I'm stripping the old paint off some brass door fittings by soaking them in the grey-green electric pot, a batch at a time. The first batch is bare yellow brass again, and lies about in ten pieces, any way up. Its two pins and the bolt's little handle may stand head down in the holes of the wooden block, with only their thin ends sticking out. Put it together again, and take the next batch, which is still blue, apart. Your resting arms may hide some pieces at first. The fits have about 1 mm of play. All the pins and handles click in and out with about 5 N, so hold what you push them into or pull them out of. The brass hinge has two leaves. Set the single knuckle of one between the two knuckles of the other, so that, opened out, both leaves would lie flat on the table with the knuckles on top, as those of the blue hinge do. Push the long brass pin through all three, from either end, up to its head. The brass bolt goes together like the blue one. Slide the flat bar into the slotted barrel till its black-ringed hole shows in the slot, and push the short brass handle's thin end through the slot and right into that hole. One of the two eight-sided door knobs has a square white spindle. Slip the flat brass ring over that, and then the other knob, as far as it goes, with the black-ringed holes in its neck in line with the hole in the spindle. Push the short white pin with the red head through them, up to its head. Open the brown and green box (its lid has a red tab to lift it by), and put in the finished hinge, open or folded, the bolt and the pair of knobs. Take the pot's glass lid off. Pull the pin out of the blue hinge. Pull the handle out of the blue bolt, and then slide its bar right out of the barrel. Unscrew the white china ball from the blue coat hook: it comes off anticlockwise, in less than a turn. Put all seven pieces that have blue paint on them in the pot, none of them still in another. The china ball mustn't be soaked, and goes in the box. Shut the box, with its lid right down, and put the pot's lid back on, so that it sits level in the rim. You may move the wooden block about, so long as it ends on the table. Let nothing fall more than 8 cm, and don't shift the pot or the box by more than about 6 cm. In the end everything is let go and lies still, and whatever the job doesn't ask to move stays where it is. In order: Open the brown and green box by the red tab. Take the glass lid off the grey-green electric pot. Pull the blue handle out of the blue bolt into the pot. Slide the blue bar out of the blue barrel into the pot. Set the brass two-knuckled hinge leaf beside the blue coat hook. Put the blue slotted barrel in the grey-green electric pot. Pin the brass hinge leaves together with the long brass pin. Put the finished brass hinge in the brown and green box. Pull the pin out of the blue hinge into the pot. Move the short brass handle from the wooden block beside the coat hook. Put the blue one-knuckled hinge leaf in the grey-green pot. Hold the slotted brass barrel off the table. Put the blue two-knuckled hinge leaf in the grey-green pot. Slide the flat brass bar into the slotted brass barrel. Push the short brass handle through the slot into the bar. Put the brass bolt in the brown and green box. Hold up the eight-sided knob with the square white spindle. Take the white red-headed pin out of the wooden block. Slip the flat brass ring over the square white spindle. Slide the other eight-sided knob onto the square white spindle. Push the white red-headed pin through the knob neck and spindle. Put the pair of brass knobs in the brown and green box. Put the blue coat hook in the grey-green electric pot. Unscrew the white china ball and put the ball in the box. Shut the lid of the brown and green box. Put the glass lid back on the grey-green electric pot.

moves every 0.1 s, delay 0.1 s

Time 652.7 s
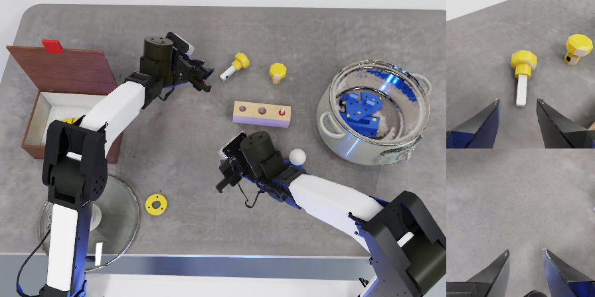C566 R503708338453572550572499569030 L492699397562553557570493429033

L508521504504503503500
L507516504504503502500
L504505506505502501500
L504501508505501500500
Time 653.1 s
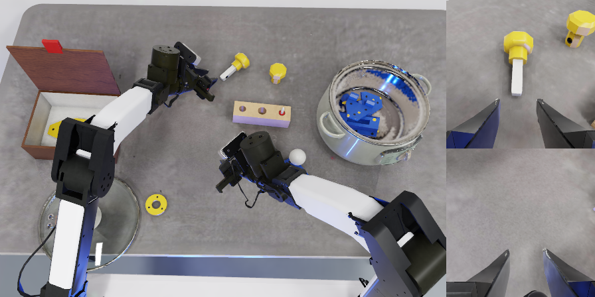C566 R503708338453572550572499569030 L494708396562556554568496427033

L506500509505501500500
L507501509505501500500
L506502508504501500500
L504500508504500499500
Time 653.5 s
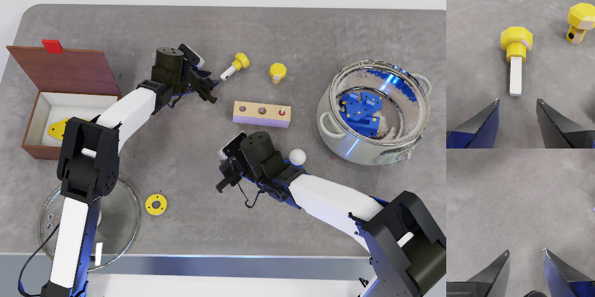C566 R503708338453572550572499569030 L496711397562556554567498426033

L504500508504500499500
L504500508504500499500
L504499508504500500500
L503496507504500499500
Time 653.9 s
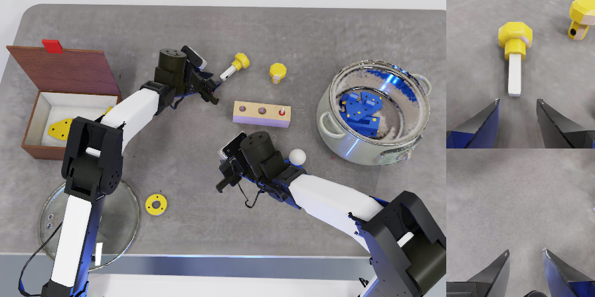C566 R503708338453572550572499569030 L497714398562557554566498425033

L501495506504500499500
L501494506504500499500
L501494506504500499500
L501494506504500499500
L500494506504500499500
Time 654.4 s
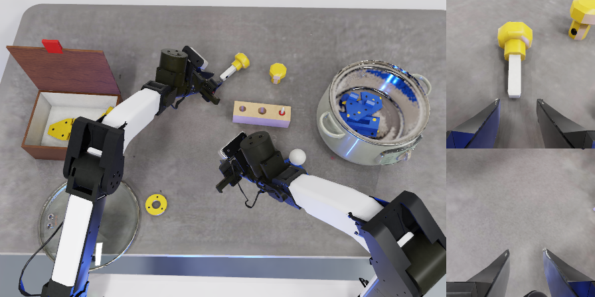C566 R503708338453572550572499569030 L498714398562557554566499425033

L500495504
L500497503
L499499502
hold
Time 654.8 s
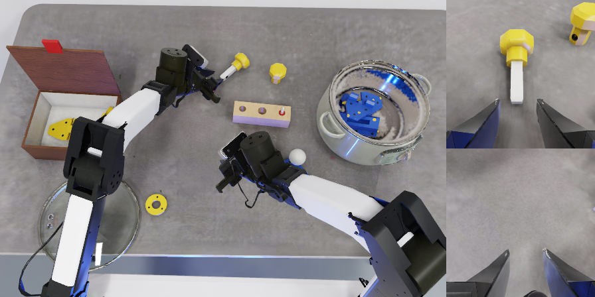C566 R503708338453572550572499569030 L498712399563554556566500425033

hold
hold
hold
L507505505
L512510510
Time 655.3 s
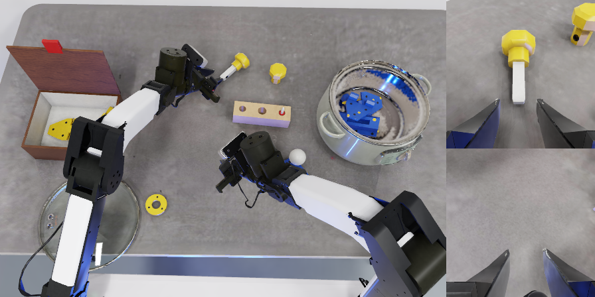C566 R503708338453572550572499569030 L498712400563554556566501425033

L514513509
L511511505
L507507505
L506505505
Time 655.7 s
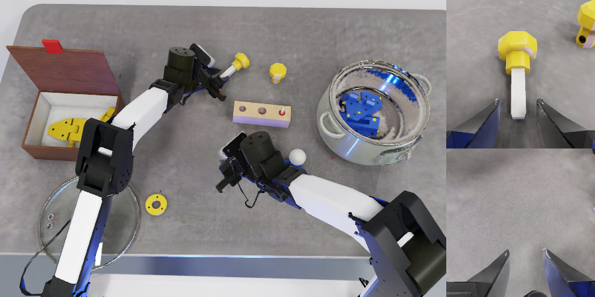C566 R503708338453572550572499569030 L502716404563554556566502425033

L506506504
L504505501
L504505501
L504504503
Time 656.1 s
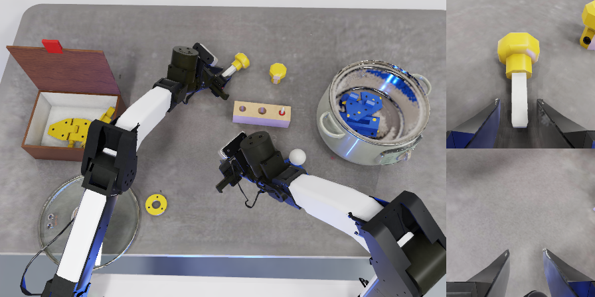C566 R503708338453572550572499569030 L504717405563554556566502425033

L505505503
L505506501
L504504500
L502503499
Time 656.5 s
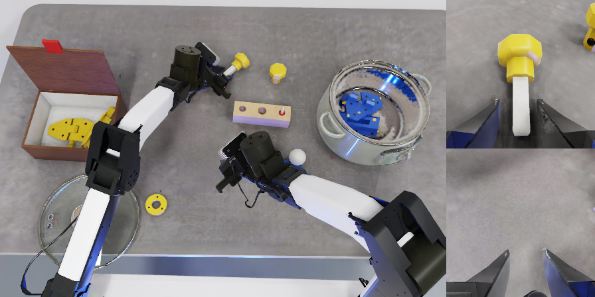C566 R503708338453572550572499569030 L505719407563554556566502425033

L501502499499500500467
L500502499499500500467
L500501499499500500481
L500501499499500500487
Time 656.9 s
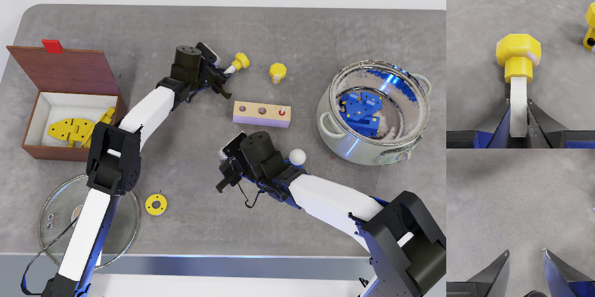C566 R503708338453572550572499569030 L506719407563554556566502425014

L500501499499500500487
L500501499499500500487
hold
hold
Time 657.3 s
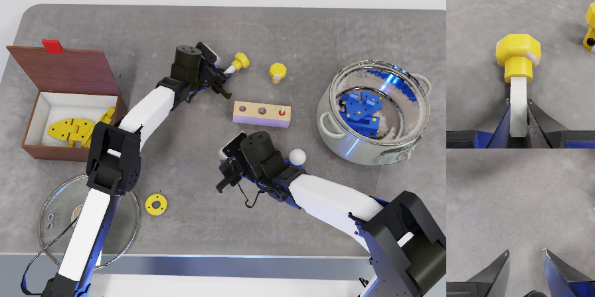C566 R503708338453572550572499569030 L506719407563554556566501425014

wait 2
R505494496 L501493499
R509488492 L501485498500500501490
R516480490 L503477493501500506490
R522477489 L505470490503501510490
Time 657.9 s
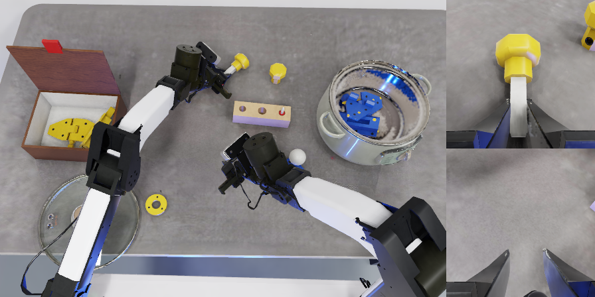C566 R504706336453572550572499569030 L505719406563555555566500425014

R528478490 L506467487506503512490
R532481492498500499500 L505472485507504514490
R529485494 L501479487506503513490
R529485492 L500481486505503514490
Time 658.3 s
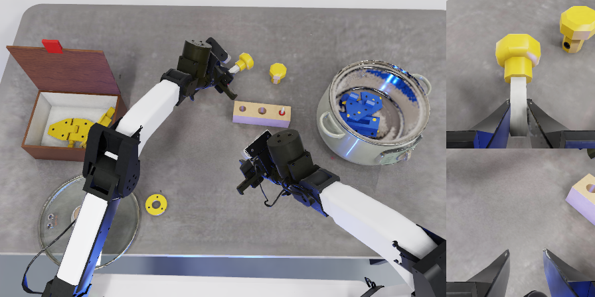C566 R515697333454572551574499568030 L507710400555563555562513423014

R531485490 L499479484505503514490
R530485490 L499478484506503514490
R529486488 L498475480506505516490
R529486486 L496474476506506519490
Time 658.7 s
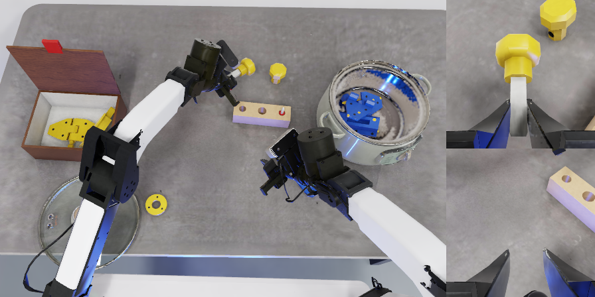C566 R525691331454573551574499567030 L507705394546570555557524422014

R518491490 L494473473506507520490
R505497494 L493472472506507520490
R499500496 L490474472505508520490
R499499498 L488474472505508521490
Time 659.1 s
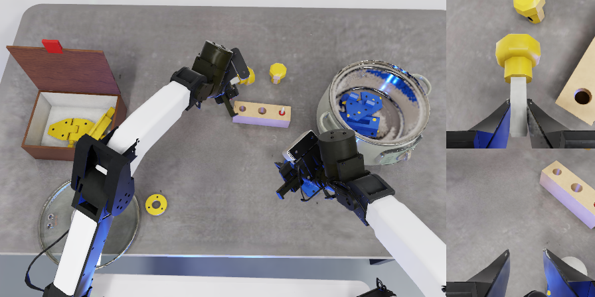C566 R533688328454573551573499568030 L506698384533576555542541419014

R499499498 L487479472504508521490
R499498498 L487483472503508521490
R499499499 L487493475501508520490
L486500477500508520490
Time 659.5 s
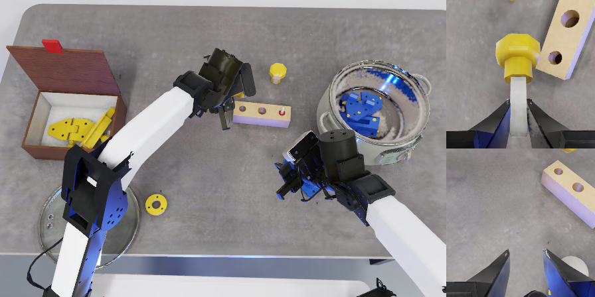C566 R533688328454573550573499568030 L501691371516582555518552417014

L486504478499509520490
L486504479499509520490
L487502480499509520490
L486501480499509520490
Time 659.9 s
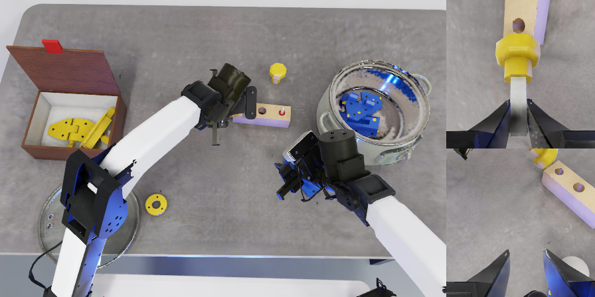C566 R532688327453573550573500568030 L497695364503586551498551414014

L486500480498510520490
L485499481498510519490
L485497481498510519490
L485496482498510520490
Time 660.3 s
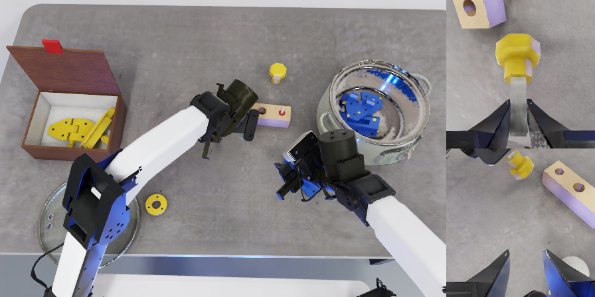C566 R532688327453573550573500568030 L491697355485586548473544414014

L485495482497511520490
L484494483497511520490
L484492484497511519490
L484491484497511519490
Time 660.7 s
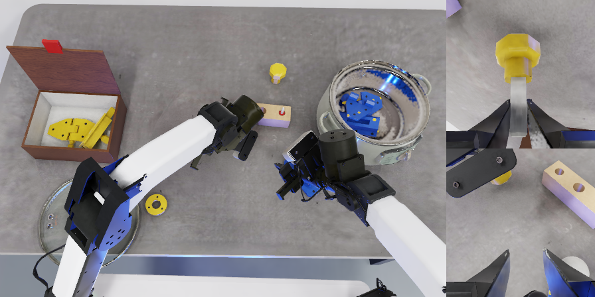C566 R532688327453573550573500568030 L486698348471583547453531417014

L485490485497511520490
L485490486497511519490
L489491491498508513490
L490493492498507512490
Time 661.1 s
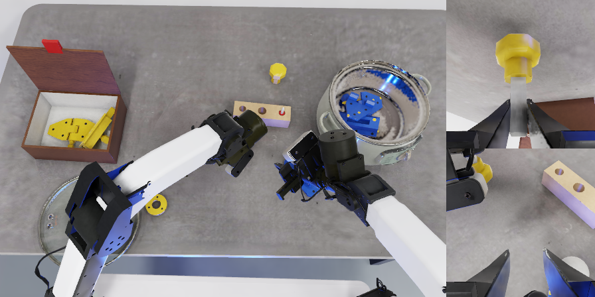C566 R532688327453573550573500568030 L482696343460578548438516423014

L491494493499507512490
L491494493499506511490
L493497496499505508490
L494499498500503505490
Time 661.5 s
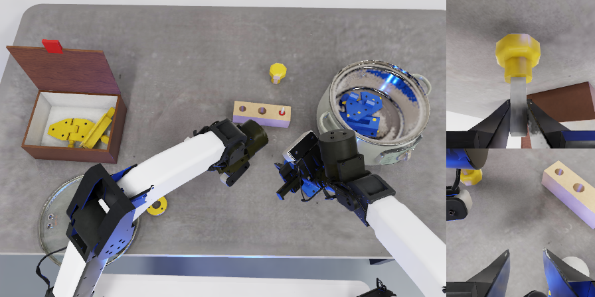C566 R532688327453573550573500568030 L480697341454574549431506428014

L496501498500503504490
L497501498500503504490
L497500499501502504490
L497498500501502503490
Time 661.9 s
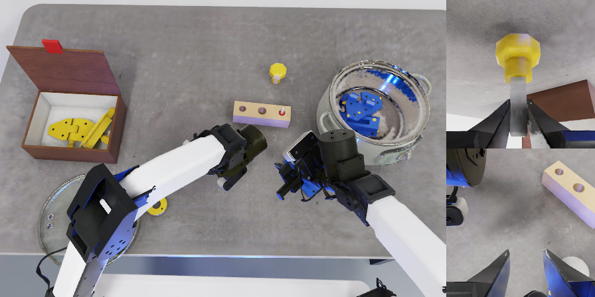C566 R532688327453573550573500568030 L479698340452573550429502429014

L498497501
L498497500
L498496500
L498496500
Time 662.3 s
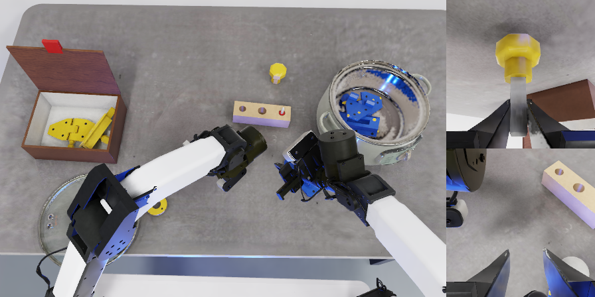C566 R532688327453573550573500568030 L479699340452572550429502430014

L498495500
L498496500
L498497500
L499498500
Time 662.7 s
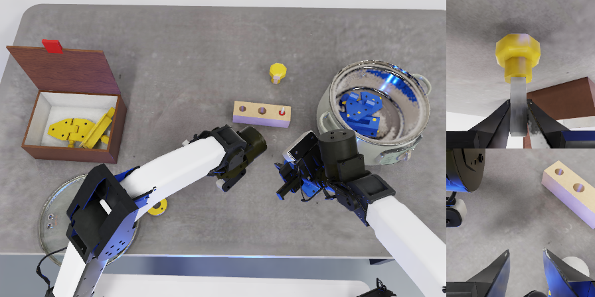C566 R532688327453573550573500568030 L479698340452571551428501430014

hold
hold
L500504500
L500508500
L501510500
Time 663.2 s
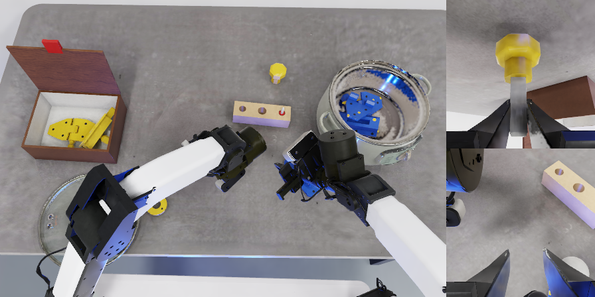C566 R532688327453573550573500568030 L478699340451571551428501430014

L501510501
L501510501
L501511501
L501511501
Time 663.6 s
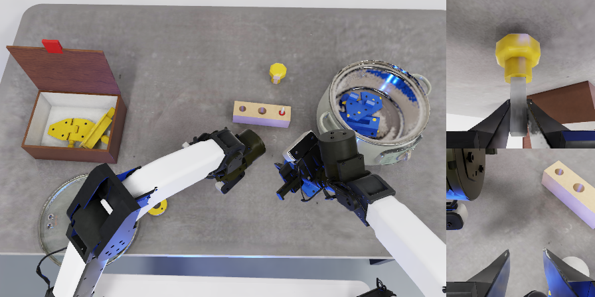C566 R532688327453573550573500568030 L479701340452571551428501431014

L501508501
L501505501499500500514
L500504501499500500514
L500504500499500500512
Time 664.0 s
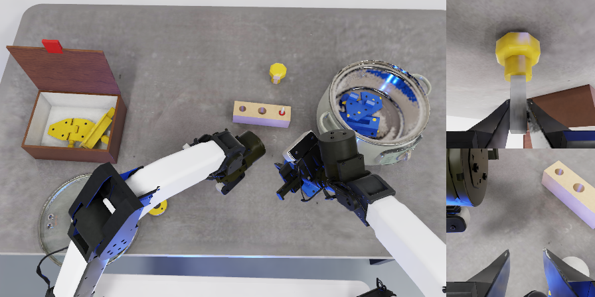C566 R532688327453573550573500568030 L479703340452571551428501431020

L500504500
L501504500
L501503500
L500502500
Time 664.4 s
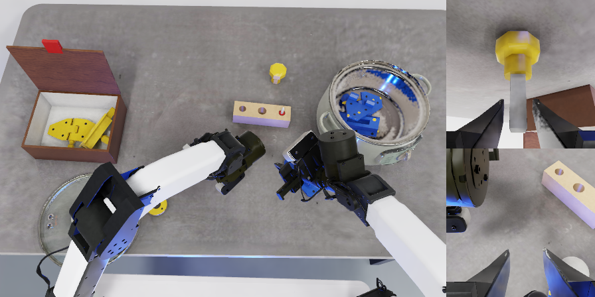C566 R532688327453573550573500568030 L479703340452571551428500431027

hold
hold
hold
hold
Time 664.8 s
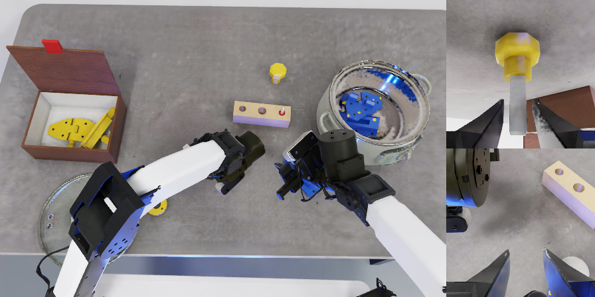C566 R532688328453573550573500568030 L479704340452571551428500431027

L505494496
L508489493
L507482490501499499500
L504479490501497498500
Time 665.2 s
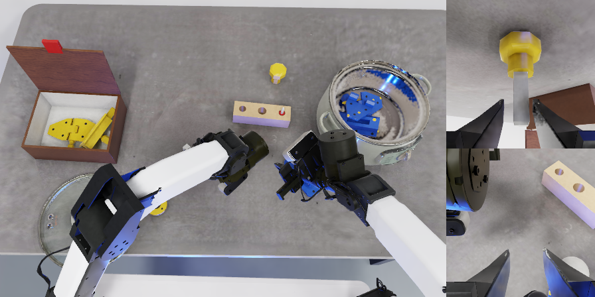C566 R532688328453573550573500568030 L481701339452572551427501431027

L491473497502493495500
L480470504504490493500
L483480505503492495500
R501501503499503500500 L479483507504491494500
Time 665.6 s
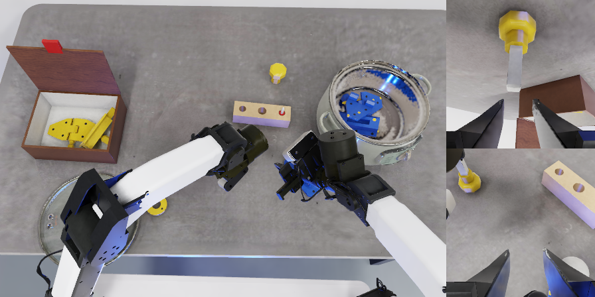C566 R532688328453573550573500568030 L478692338453573549433507426027

R501502506497506499500 L475482507504491493500
R502502507496508499500 L474479508505490492500
R503503509495511498500 L472479508505490492500
R504505510493513498500 L470481506505489492500
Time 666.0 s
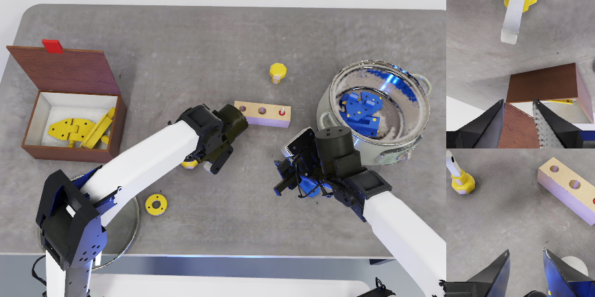C566 R532689329456574550576501565030 L470686341453574548441515420027

R504505510493513498500 L474481505505490492500
R504504510494514498500 L472481504506490492500
R504505510494515497500 L470480502506490492500
R504505510494514497500 L472480502506490492500
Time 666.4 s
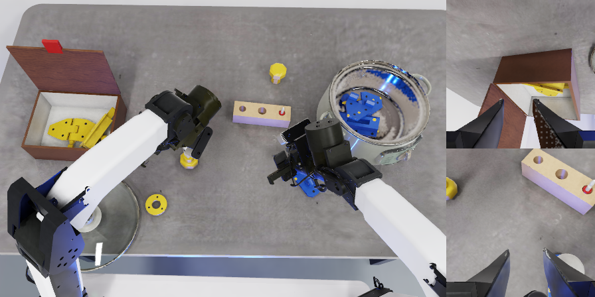C566 R533691333466580550586504552030 L457678344454576546455524414027

R505505510495515497500 L472481501507490492500
R505505511495516497500 L471481500507490492500
R504505510496515497500 L474482500507491493500
R505505511496517497495 L476483498507491493500
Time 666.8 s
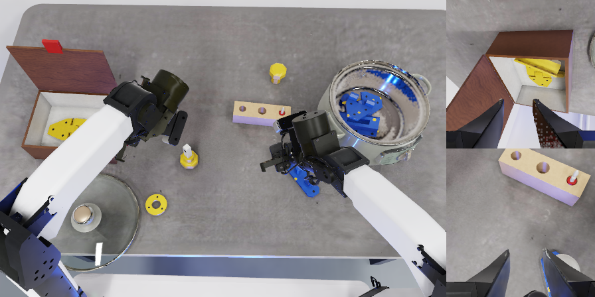C566 R534693337477584550593504536030 L446671344455577546469534411027

R505506512496520496495 L475484497507491493500
R506506514496522495500 L484489498505494495500
R506507513497523494500 L495495500503497498500
R507506513499523494500
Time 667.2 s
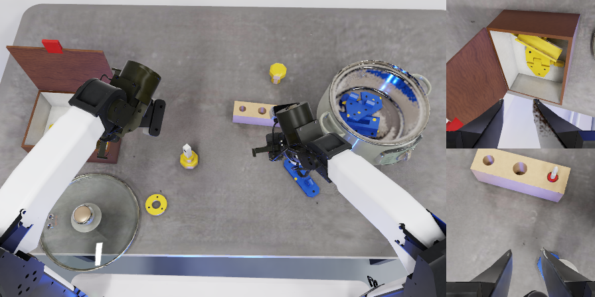C566 R535694341490587549598501518026 L438666344456577547478541412027

R506506512500523494500
R506505513502523494500
R506505512503523493500
R506504512504523493500
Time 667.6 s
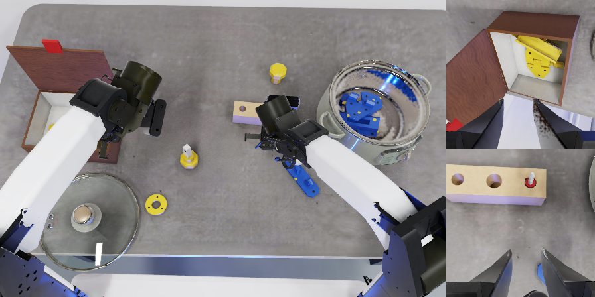C566 R536697347511587548599494488026 L439666343456577547479542412027

R505503512506522492500
R504502511508521492500
R503502511509521492500
R502501511511521492500
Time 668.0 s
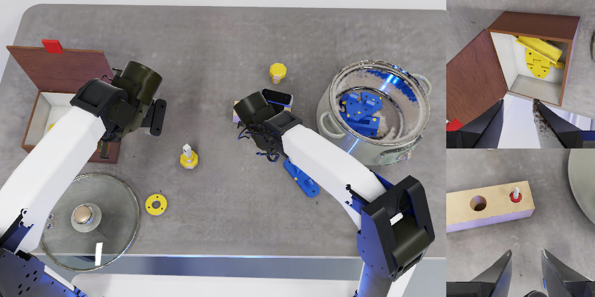C566 R535698352530582549592489464026 L439666344456577547479542412027

R502500510512520492500
R501499509513518492500
R500498509515517492500
R498498508516515492500
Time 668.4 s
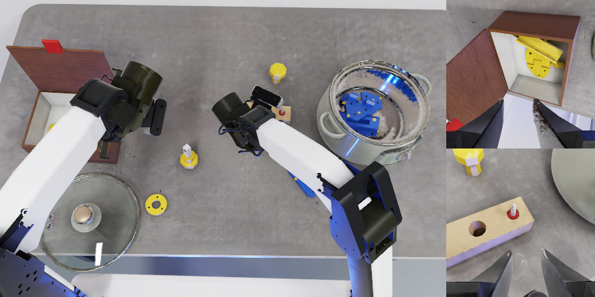C566 R534699356546572552581489443026 L439666344456577547479542412027

R496497508517514492500
R498498509517512492500
R501500509516510493500
R503499506511506495500
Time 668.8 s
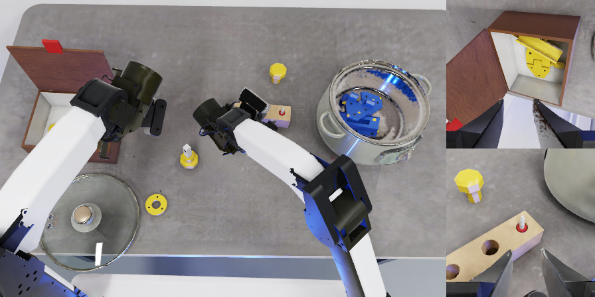C566 R531699360559557557571497430026 L439666344456577547479542412027

R505499505506503496500
R506500506504502497500
R507502506503502497500
R508503506502502496500
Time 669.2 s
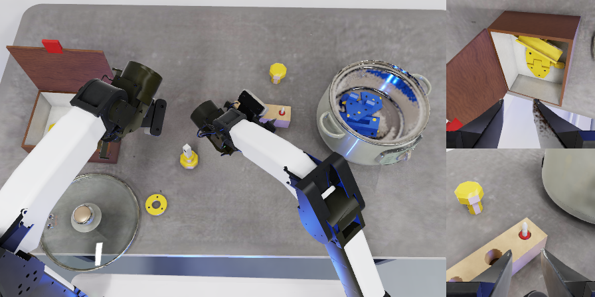C566 R531700362562552558568501427026 L439666344456577547479542412027

R508503506502501496500
R507502504502501496500
R506501502501501496500
R505500499500500496500
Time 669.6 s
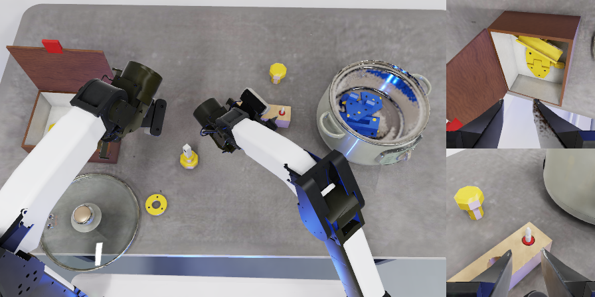C566 R533701364563551559567504426026 L439666344456577547479542412027

R505501499500500496500
R505500499500501496500
R504498499500501496500
R503499499500501497500
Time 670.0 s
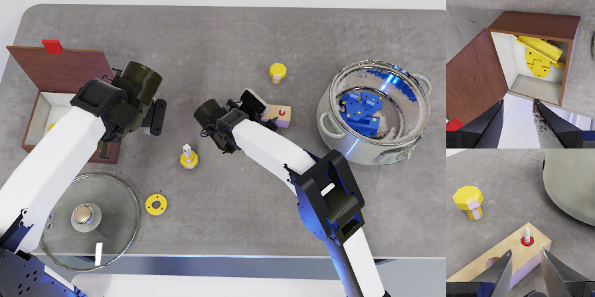C566 R533701364564550559567502426026 L439666344456577547479542412027

R502500500
hold
hold
hold
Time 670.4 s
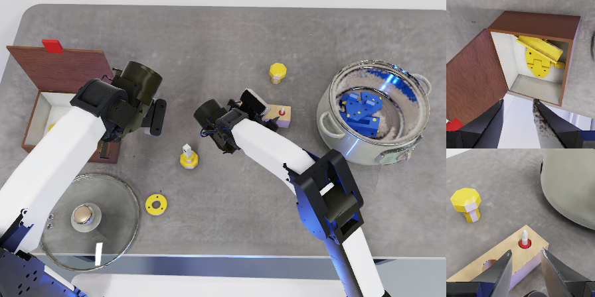C566 R534701364565548559567501426026 L439666344456577547479542412027

hold
R506505506499499500500
R511509511
R513511513498499501500
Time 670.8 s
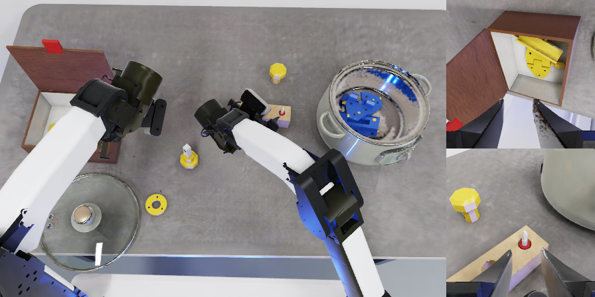C566 R535702365565548559567500426026 L439666344456577547479542412027

R509508511
R505508508498498501500
R503508505
R504508505
